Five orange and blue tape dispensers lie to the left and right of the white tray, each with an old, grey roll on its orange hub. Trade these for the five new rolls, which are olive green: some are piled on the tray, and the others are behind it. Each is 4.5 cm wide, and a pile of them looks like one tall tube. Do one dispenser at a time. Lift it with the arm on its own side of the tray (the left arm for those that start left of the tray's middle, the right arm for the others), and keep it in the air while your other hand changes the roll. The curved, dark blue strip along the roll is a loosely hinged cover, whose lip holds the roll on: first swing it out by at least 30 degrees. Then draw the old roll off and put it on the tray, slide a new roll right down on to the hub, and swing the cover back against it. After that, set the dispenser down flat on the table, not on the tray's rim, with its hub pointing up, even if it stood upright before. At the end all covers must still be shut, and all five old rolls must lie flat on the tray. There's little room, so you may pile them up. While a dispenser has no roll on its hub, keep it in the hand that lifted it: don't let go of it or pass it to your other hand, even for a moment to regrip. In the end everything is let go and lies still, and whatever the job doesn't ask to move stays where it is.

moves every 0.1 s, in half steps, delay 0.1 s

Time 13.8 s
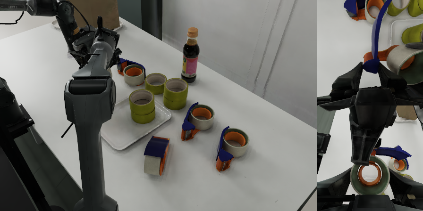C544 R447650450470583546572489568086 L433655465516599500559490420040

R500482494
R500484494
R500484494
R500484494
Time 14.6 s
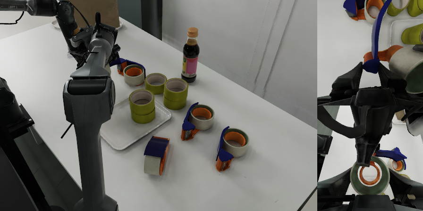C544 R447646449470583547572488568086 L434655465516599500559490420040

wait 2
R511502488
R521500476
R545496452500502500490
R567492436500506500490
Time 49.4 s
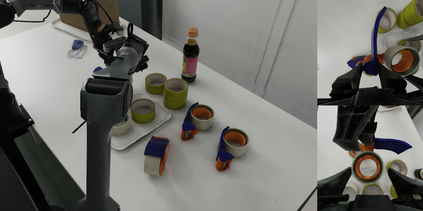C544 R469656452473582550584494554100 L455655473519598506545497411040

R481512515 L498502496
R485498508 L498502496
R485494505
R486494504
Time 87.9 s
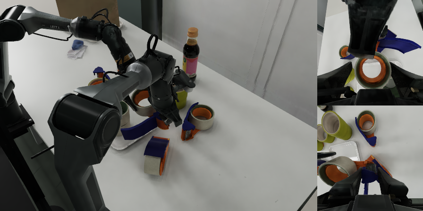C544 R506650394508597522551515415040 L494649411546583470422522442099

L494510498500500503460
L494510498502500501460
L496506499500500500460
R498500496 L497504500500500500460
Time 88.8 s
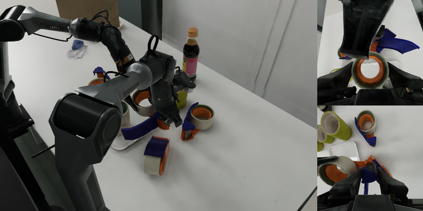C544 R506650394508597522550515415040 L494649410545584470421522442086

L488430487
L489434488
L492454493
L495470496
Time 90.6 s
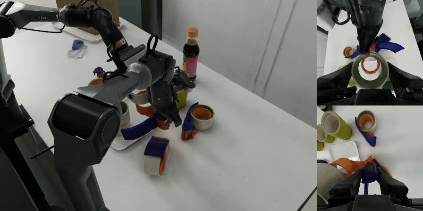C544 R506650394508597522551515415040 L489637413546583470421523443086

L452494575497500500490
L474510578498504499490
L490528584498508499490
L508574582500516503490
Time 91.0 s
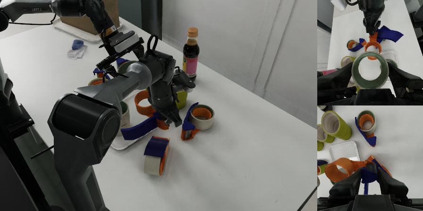C544 R506650394508597522551515415040 L483634424547583470422524442086

L518618577501520508490
L520650550494524516490
L516660530488524519490
L509628511484518518490
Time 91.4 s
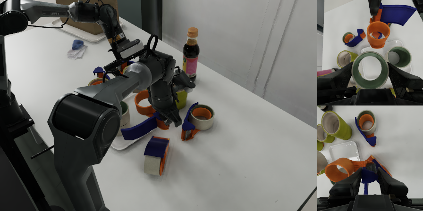C544 R506650394508597522551515415040 L484651437540585465415520452086

L506594500484514515490
L504548498488508508490
L501522498492504503490
L499510502
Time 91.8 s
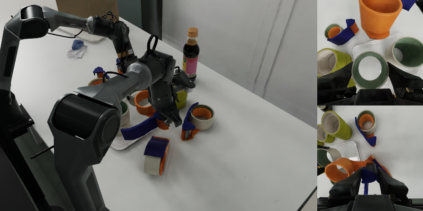C544 R506650394508597522551515415040 L485665437531585457411511457086

L499508502
L499508502
L499508502
L499508502
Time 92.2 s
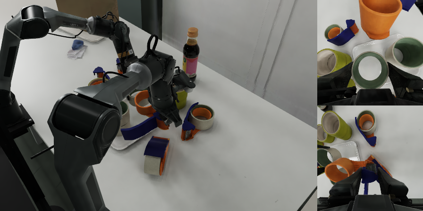C544 R506650394508597522551515415040 L486665437531584456410511457086

L497506500
hold
hold
hold
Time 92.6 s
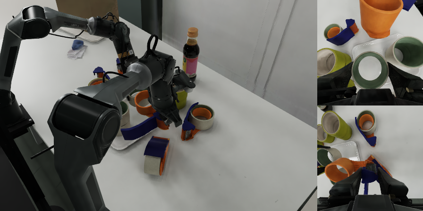C544 R506650394508597522551515415040 L486666437531584455410510457086

L497512500497500503490
L496522499495500506490
L497538497492500509490
L497544497489500509490
L498540499491500508490
L500524500493500505490
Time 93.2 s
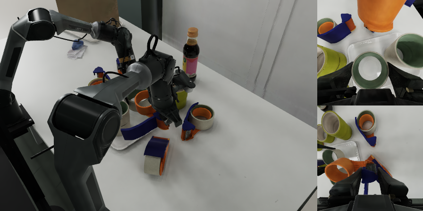C544 R506650394508597522551515415040 L485672437527583451410503456086

L501518498
L503514500
L503516500499500502490
L502518501
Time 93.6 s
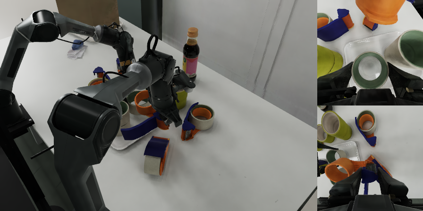C544 R506650394508597522551515415040 L484675437525582449410501456086

L502518501
L503516503
L503516503
L503514503
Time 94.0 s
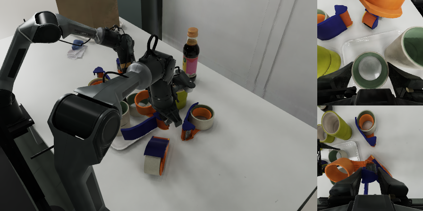C544 R506650394508597522551515415040 L484678437524582449410499457086

L502510501
L500508500
L499506502
L500506500500498500515
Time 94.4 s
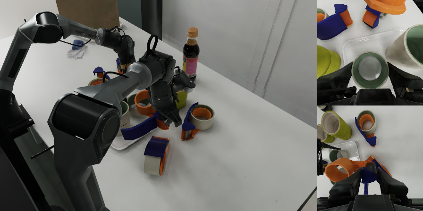C544 R506650394508597522551515415040 L485679437525582449410500457086

L500506500500498500515
L497504500500498500512
L497504500
hold
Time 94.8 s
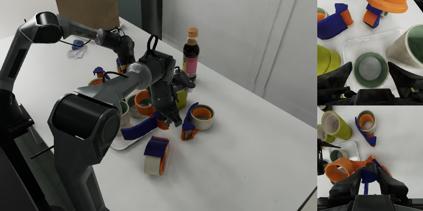C544 R506650394508597522551515415040 L485679437525582449410500456099

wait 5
L498490506
L494480513503500497500
L489456525505500494500
L482434535508502491500
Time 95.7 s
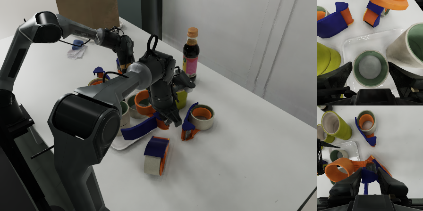C544 R506650394508597522551515415040 L484679438526582449411501455099

L489430555508488491500
L496436571507474492500
L516462600501444498500
L533484625495418503500
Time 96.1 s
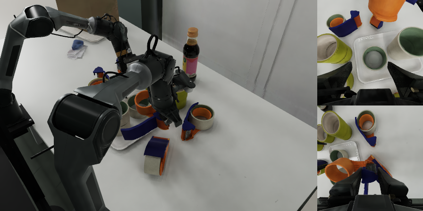C544 R506650394508597522551515415040 L484669447535582455415507447099

L546500639490404505500
L553506643487398502500
L545510612487418499500
L535508584489438498500
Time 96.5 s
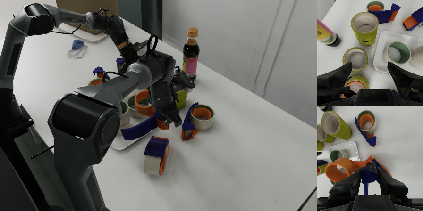C544 R506650394508597522551515415040 L489669468550582473451502413099

L523502547491466498500
L516496522497484497500
L511492509498494499500
L510492506
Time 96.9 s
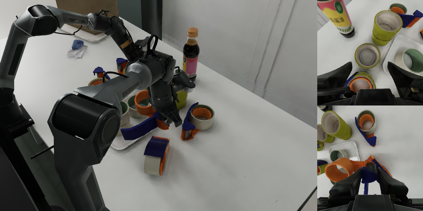C544 R506650394508597522551515415040 L491671476554582480469498405099

L510492504
L507494504
L504496501
hold
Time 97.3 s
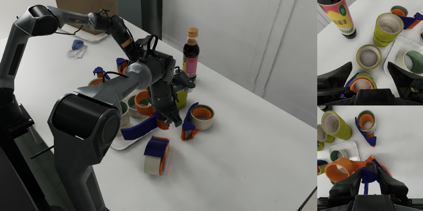C544 R506650394508597522551515415040 L493670477555581481470498405099

hold
hold
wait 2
L507508498
L514516496503500500500
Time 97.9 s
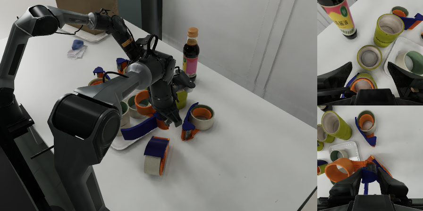C544 R506650394508597522551515415040 L493670477556581481471498404099

L525532493504500498500
L535544491
L542546489
L542544489
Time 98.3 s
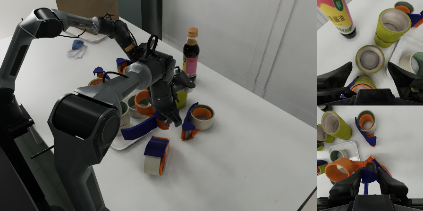C544 R506650394508597522551515415040 L496676476555582482471499404099

L529526494
L522514496
L518508497
L515504498
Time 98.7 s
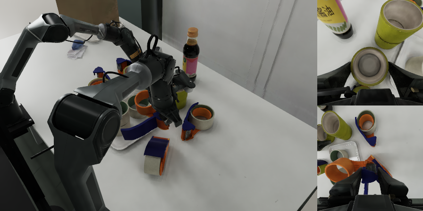C544 R506650394508597522551515415040 L500682475554582482470499405099

L511500499
L508498497
L507496498
L507496498501500496460
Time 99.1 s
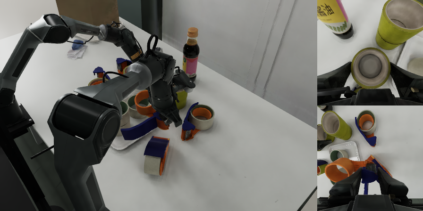C544 R506650394508597522551515415040 L500682475554582482470500405099

L507496498501500496460
L504496498503500497460
L501498498501500498460
L500498497500500500460
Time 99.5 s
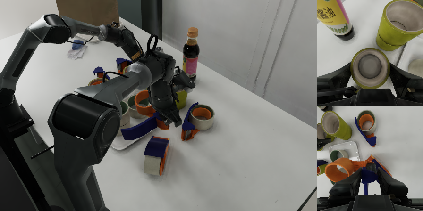C544 R506650394508597522551515415040 L501682475556581483471500404090

L498484499
L498470499
L498456499
L500442500
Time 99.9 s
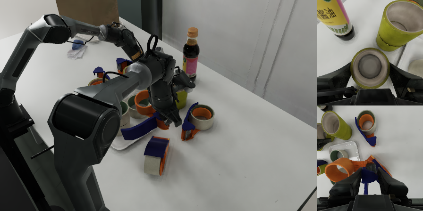C544 R506650394508597522551515415040 L501682475556581483471500404090

L500450500
L502466501
L499480502
L499486502
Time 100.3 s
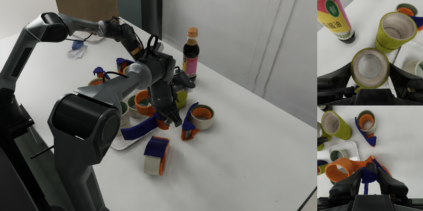C544 R506650394508597522551515415040 L502677474556581483471500404090

L499486502
L499486502
L500486503
L502488501
L502492501
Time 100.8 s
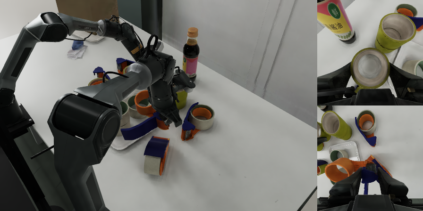C544 R506650394508597522551515415040 L502675475556581483471500404090

hold
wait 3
L508488509502498494490
L515476519506496490490
L520436520510498480490
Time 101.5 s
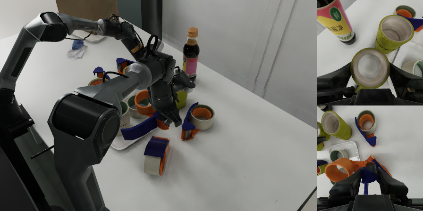C544 R506650394508597522551515415040 L502674475556581483470501405090

L524400521512498471490
L505374494509508471490
L485366468505516473490
L459380432502526483490
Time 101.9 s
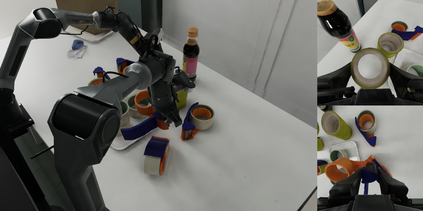C544 R506650394508597522551515415040 L505662476565575486470509405090

L442402406498532490490
L432430384497538497490
L428444373498542499490
L427464361502548501490
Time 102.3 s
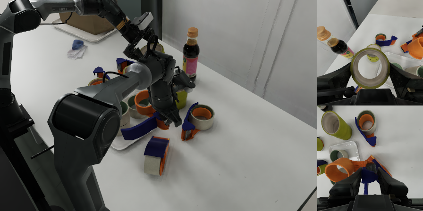C544 R506650394508597522551515415040 L496640462568569475454514412090

L426478355503552503490
L435500352509554502490
L442516353513554503490
L472532366513544503490
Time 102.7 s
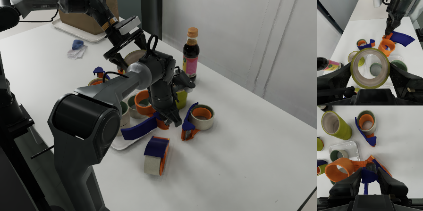C544 R506650394508597522551515415040 L485634438559570460432517429090

L495540381513536503490
L521538404509520502490
L540534421504508501490
L542532446
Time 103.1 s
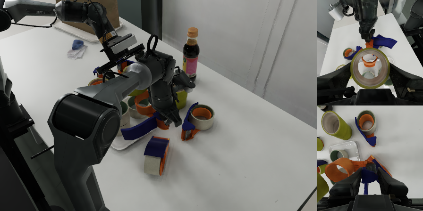C544 R506650394508597522551515415040 L484637418550573453418521446090

L539526465
L525518484
L515514498
L509512502
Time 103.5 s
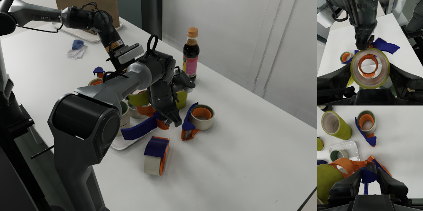C544 R506650394508597522551515415040 L488639411549574453418521446090

L509512502
L509514502
L509514502
L506512502
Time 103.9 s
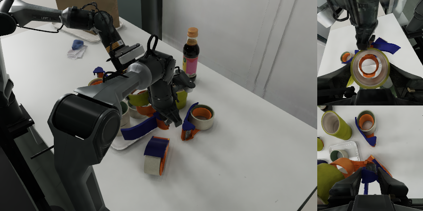C544 R506650394508597522551515415040 L489639412549574454419521446090

L503508500
L500502500
hold
hold
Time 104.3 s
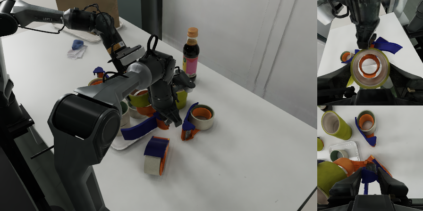C544 R506650394508597522551515415040 L489640412549574454419520445090

L500502500
hold
L504502498
L505502497
L508502494
L509500492
L509502492
L511504494
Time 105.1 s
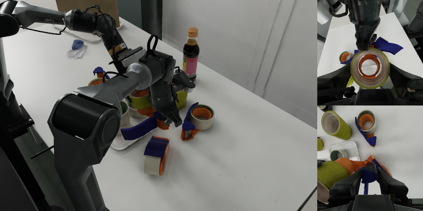C544 R506650394508597522551515415040 L490641411549574454419520445090

L508510497503500503490
L507516498506500505490
L506522500513498509490
L504526501516496512490
